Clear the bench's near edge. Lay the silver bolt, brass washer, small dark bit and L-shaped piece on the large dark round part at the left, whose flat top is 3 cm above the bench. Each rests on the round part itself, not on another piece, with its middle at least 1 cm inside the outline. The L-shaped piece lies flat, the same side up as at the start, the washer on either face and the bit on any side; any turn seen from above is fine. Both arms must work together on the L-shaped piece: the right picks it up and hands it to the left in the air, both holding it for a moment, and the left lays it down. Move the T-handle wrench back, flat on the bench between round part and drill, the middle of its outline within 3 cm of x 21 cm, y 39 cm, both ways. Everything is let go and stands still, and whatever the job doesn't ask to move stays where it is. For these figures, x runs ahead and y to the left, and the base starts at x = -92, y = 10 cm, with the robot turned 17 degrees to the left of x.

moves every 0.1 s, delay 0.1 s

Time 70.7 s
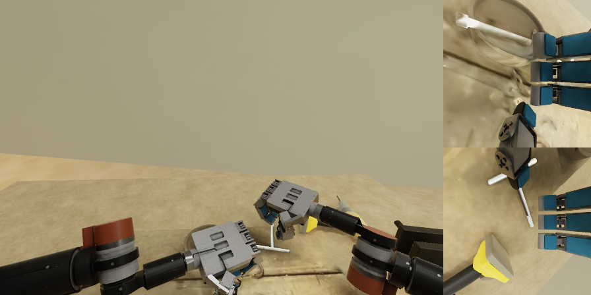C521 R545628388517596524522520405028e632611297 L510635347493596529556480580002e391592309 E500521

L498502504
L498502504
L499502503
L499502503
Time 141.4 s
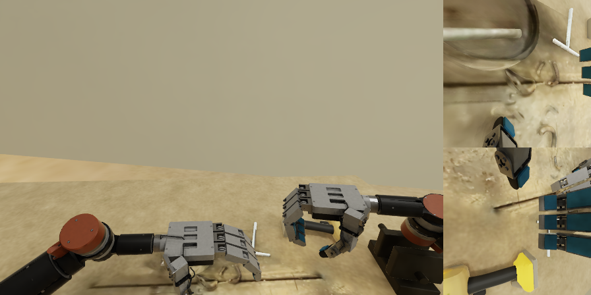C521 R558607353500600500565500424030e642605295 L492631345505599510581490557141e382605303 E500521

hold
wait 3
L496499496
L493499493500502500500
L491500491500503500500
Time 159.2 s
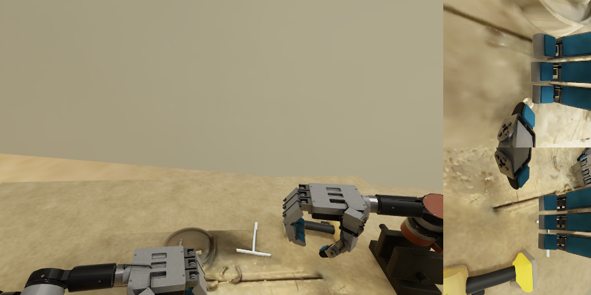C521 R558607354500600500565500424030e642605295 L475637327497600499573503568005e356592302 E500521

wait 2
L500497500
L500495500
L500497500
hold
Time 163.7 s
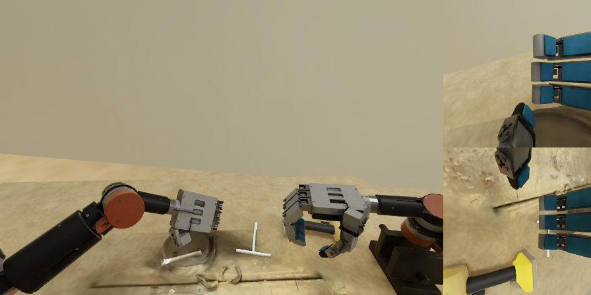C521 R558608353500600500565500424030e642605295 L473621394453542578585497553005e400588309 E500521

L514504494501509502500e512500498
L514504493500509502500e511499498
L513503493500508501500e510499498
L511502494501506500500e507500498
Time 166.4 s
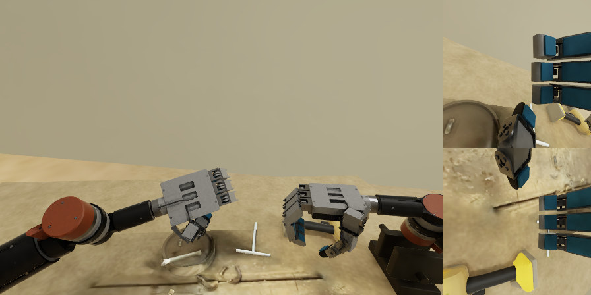C521 R558607353500600500565500424030e642605295 L493595373503563577562438548005e376589309 E500521

L479520475479494489500e470497494
L477526476478493491500e472497493
L475530477478493493500e474496492
L474532477479492496500e476496492
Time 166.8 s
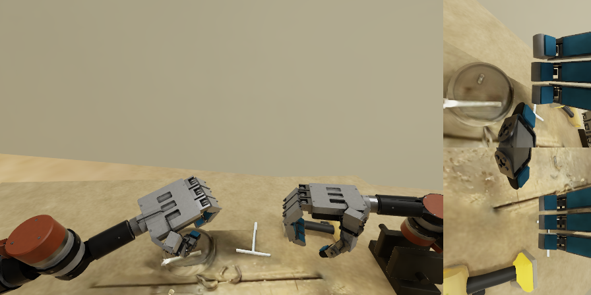C521 R558607358500600500566500425030e642605301 L484603367509584553546449573005e364588310 E500521

L474532479481492498500e479496492
L476530480483493499500e482496493
L480525484487494500500e486497494
L485518487490496500500e490498496
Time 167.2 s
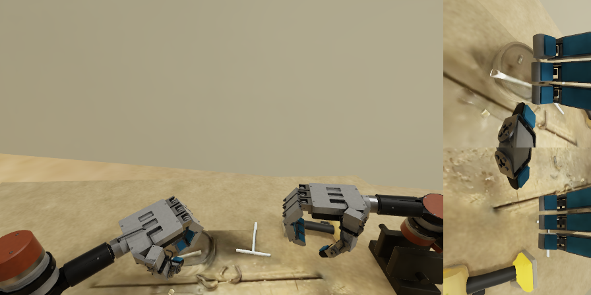C521 R558607354500600500565500424030e642605295 L474617354507595530536470588004e355587303 E500521

L491511492495498500500e494498497
L496504497e498499499
hold
hold
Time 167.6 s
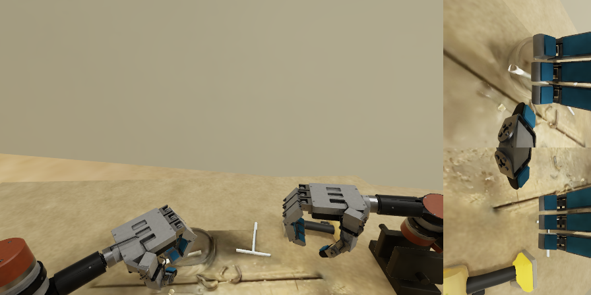C521 R558607354500600500565500424030e642605295 L470621351507597523533476591004e353586302 E500521

hold
hold
L500499500500500500540
L500499500500500500540
L500500500500500500540
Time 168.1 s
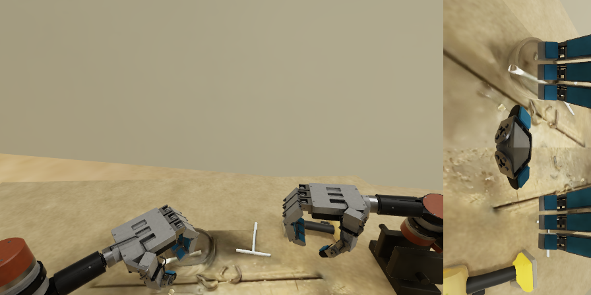C521 R558607354500600500565500424030e642605295 L470621351507597523533476591032e353586302 E500521

L500500500500500500540
L500500500500500500540
L500500500500500500540
L500500500500500500540
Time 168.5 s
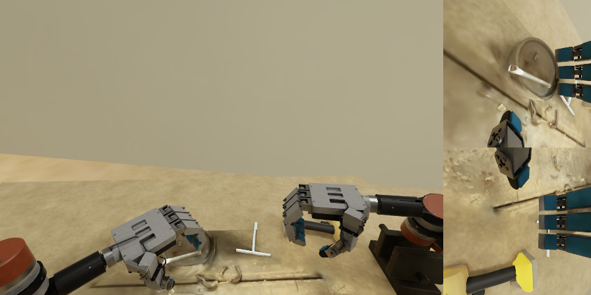C521 R558607354500600500565500424030e642605295 L470621351506597523533476591093e353586302 E500521

L500499500500500500539
L500499500500500500523
L500500501500500500508
hold
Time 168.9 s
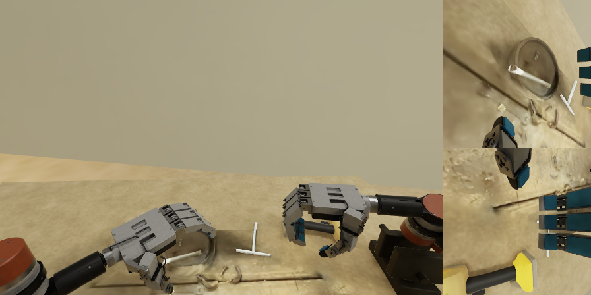C521 R558607354500600500565500424030e642605295 L470621351506597523533476591138e353586302 E500521

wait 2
L501502500
L501504500
L500504500
L500503500
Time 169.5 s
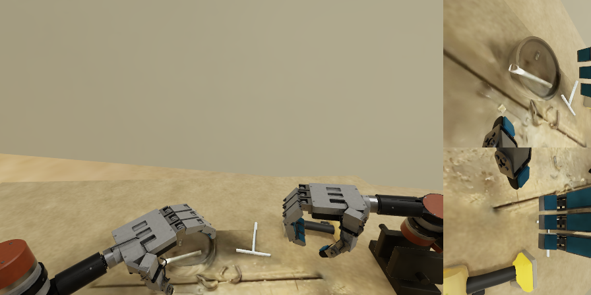C521 R558607354500600500565500424030e642605295 L470622351506597523533476591138e353587302 E500521

L500503500
L500503500e500512496
L500503500e500513496
L500503500499499500500
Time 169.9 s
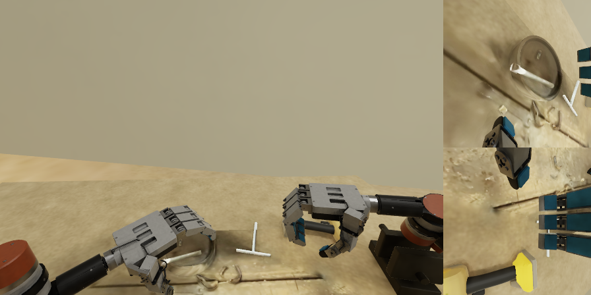C521 R558607354500600500565500424030e642605295 L470623351506597524533476591138e353590301 E500521

L500503501
L501502500
L500502500
L500502500e499509496
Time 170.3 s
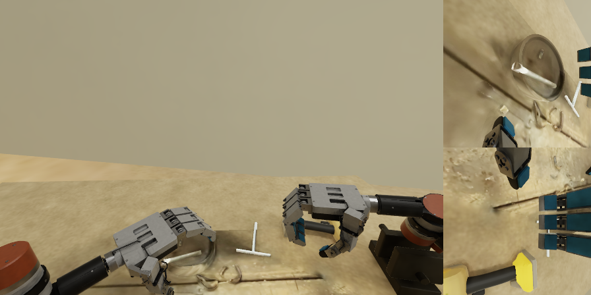C521 R558607354500600500565500424030e642605295 L470624351506597523533476591138e353592300 E500521

L500502500e500510496
L500502500
L500502500
L500503501
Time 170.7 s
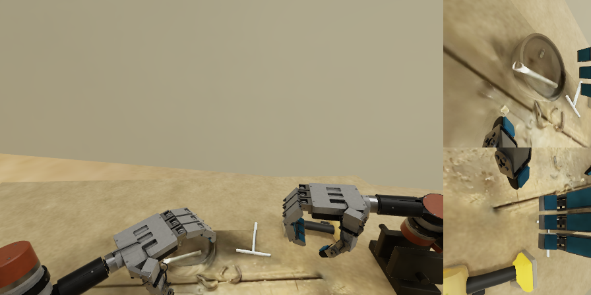C521 R558607354500600500565500424030e642605295 L470625351506597523533476591138e353594299 E500521

L500503501
hold
hold
hold
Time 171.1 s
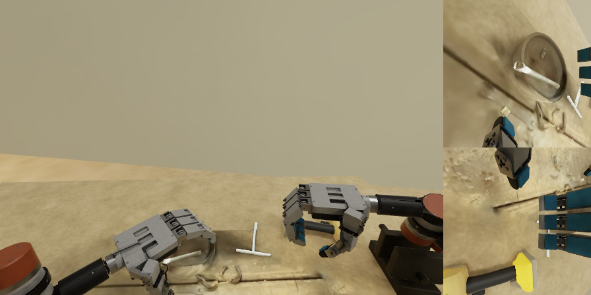C521 R558607354500600500565500424030e642605295 L470626351506597523533476591138e354596299 E500521

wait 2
L501505501499499500500
L502510502499498499500
L502508502
L501504503
L501501506
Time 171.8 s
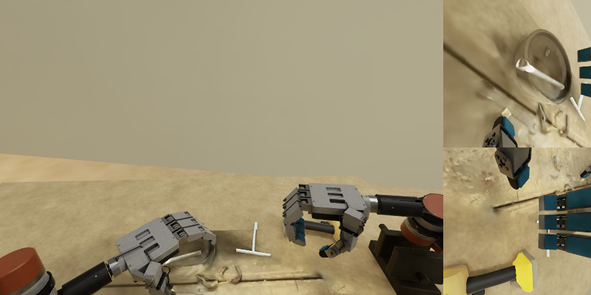C521 R558607354500600500565500424030e642605295 L471629352506597522531477592138e355598298 E500521

L501500508
L501500508
L502500507
L501500506
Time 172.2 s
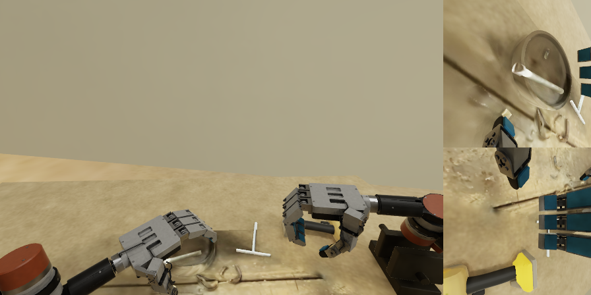C521 R558607354500600500565500424030e642605295 L472630355506597522531477592138e356598299 E500521

L501499506
L501499506
L501499505
L501500504
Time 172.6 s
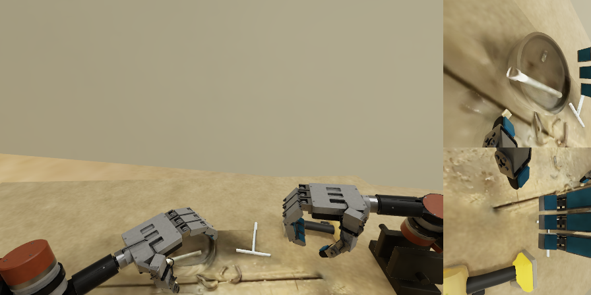C521 R558607354500600500565500424030e642605295 L472630358506597522531477592138e357598300 E500521

L501500504
L500500504
L500499503
L501499503
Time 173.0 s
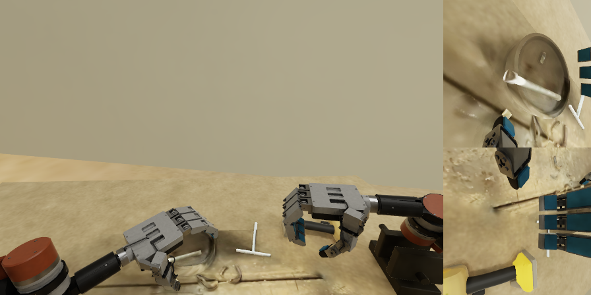C521 R558607354500600500565500424030e642605295 L472630359506597522531477592138e358598300 E500521

L501500503e502504499
L500500503e502505498
L500500502
L500500502
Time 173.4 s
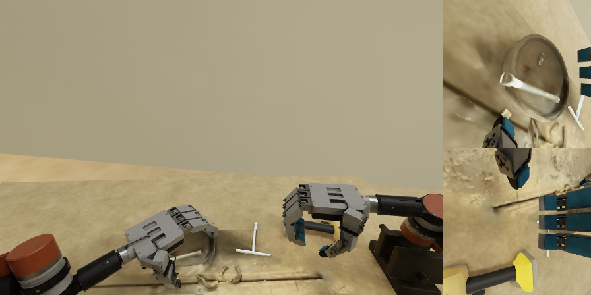C521 R558607354500600500565500424030e642605295 L473630361506597523531477592138e358599300 E500521

L500500502
L501499502
L501499503
L500500503
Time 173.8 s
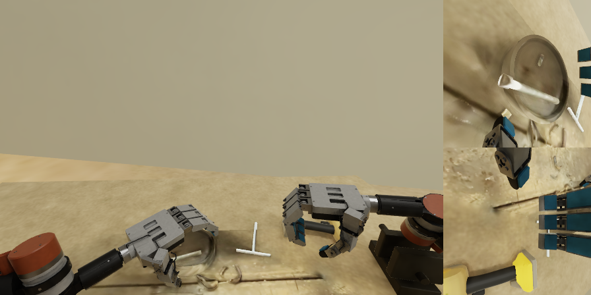C521 R558607354500600500565500424030e642605295 L473630362506597522531477592138e359599300 E500521

L500500502
L500500502
L500499502
hold
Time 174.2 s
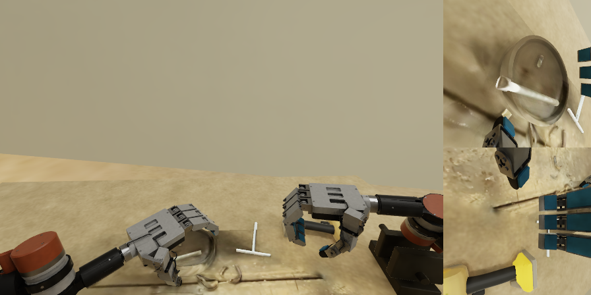C521 R558607354500600500565500424030e642605295 L473630362506597522531477592138e359599300 E500521

hold
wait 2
L501500501501499501500
L501500502
L501500501
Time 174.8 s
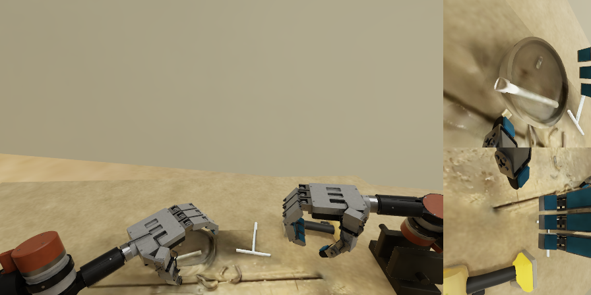C521 R558607354500600500565500424030e642605295 L473630363505597523530476592138e359599300 E500521

L500500502
L500500502
L500500500
hold
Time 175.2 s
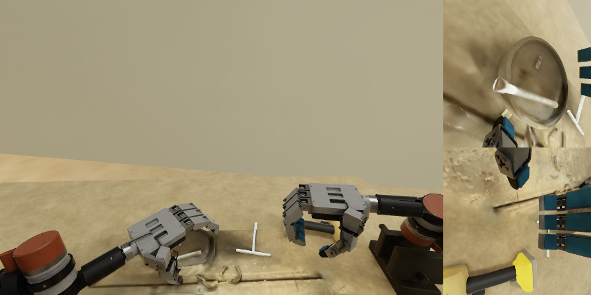C521 R558607354500600500565500424030e642605295 L473630363505597523531476592138e360599301 E500521

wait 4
L500499501
L500499502
hold
L501499501
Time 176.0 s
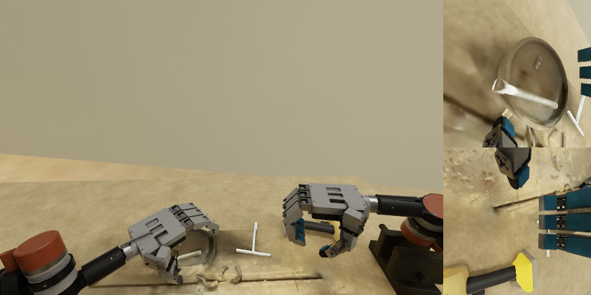C521 R558607354500600500565500424030e642605295 L473630364505597523530476592138e360599301 E500521

hold
hold
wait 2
L500500501
hold
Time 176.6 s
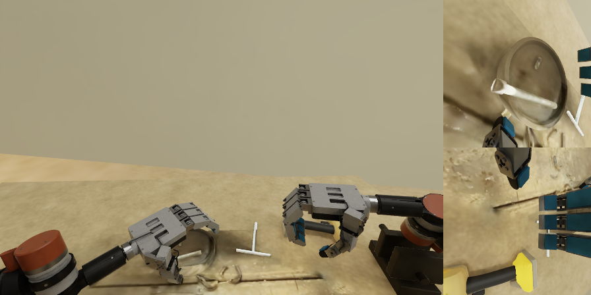C521 R558607354500600500565500424030e642605295 L473629364505597523530476592138e360598301 E500521

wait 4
L500499501
L500499502
hold
hold
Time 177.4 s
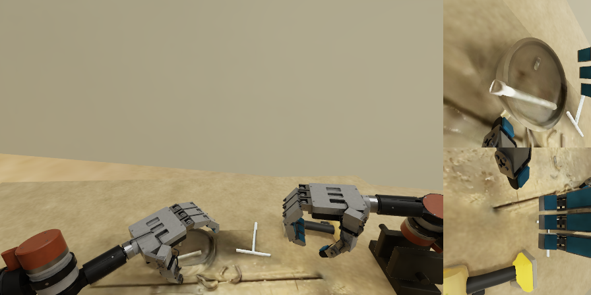C521 R558607354500600500565500424030e642605295 L473629364505597523530476592139e360598301 E500521

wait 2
L500498500
L500497500
L500497500
L500498501
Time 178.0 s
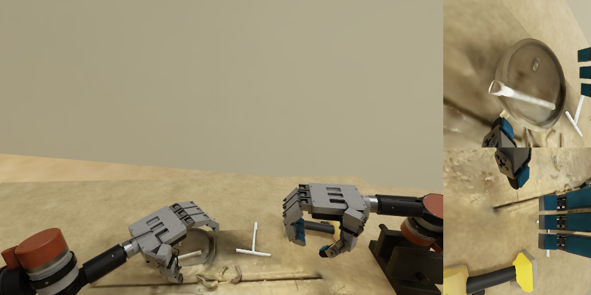C521 R558607354500600500565500424030e642605295 L473629364505597523530476592139e360598301 E500521

L500498501
L500497501
L500498501
hold
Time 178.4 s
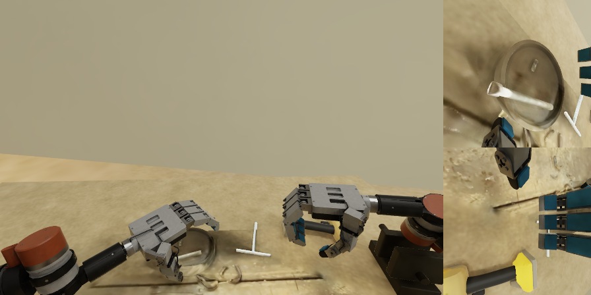C521 R558607354500600500565500424030e642605295 L473628365505597523530476592139e360597302 E500521

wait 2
L500498500
L501497501
L501497502
L500497501
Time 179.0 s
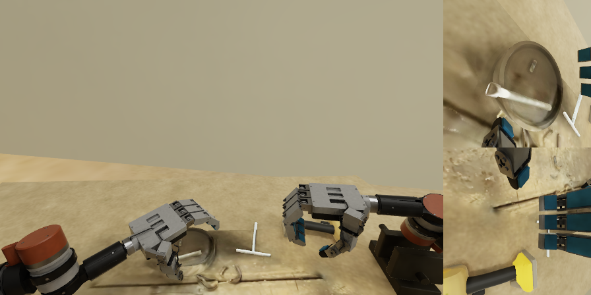C521 R558607354500600500565500424030e642605295 L473627365505597523530476592140e360596302 E500521

L500497501
L500498502
L500498502
L500498501
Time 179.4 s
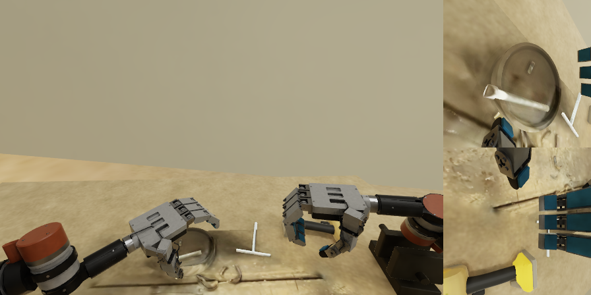C521 R558607354500600500565500424030e642605295 L473626366505597523530476592140e360595302 E500521

hold
hold
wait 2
L500500497
L499500494
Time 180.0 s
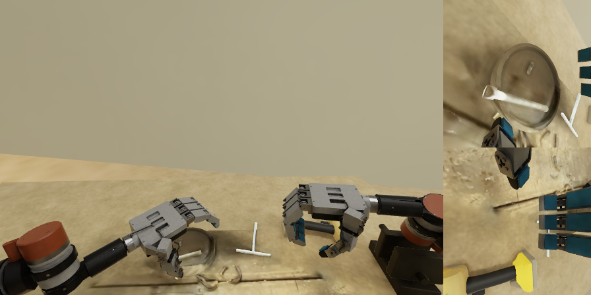C521 R558607354500600500565500424030e642605295 L474626366505597523530476592140e360595302 E500521

L498500494
L498500495
L499501495499501499500
L499501497
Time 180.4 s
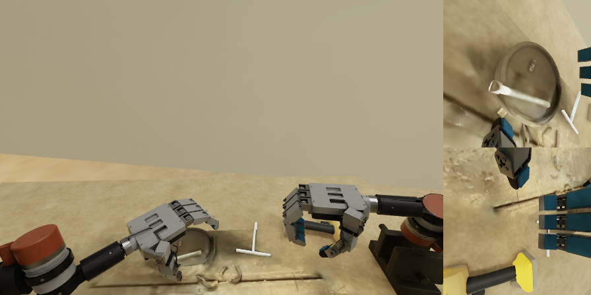C521 R558607354500600500565500424030e642605295 L473626363506597523531476592140e359595302 E500521

L499502500
L500503500
L500503500
L500502500
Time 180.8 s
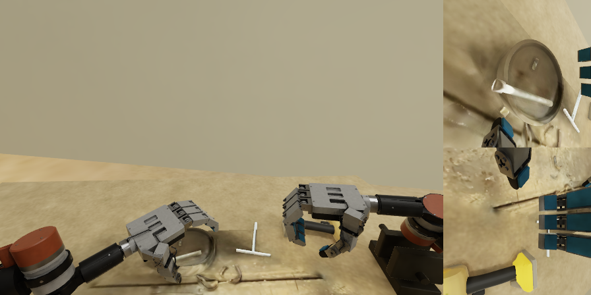C521 R558607354500600500565500424030e642605295 L473627363506597522531477592140e359596301 E500521

L500502500e501508497
L500503500e501508497
L500503500
L500502500
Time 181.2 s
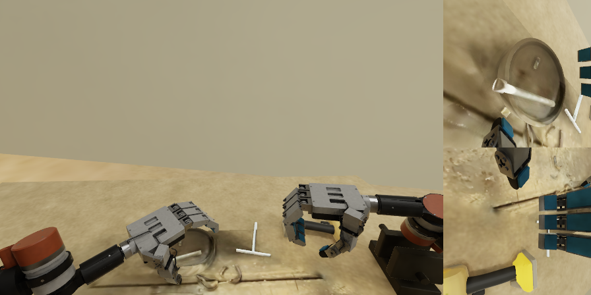C521 R558607354500600500565500424030e642605295 L473628363506597522531477592140e359599300 E500521

L500501500
L500501501
L500501502
L500501502
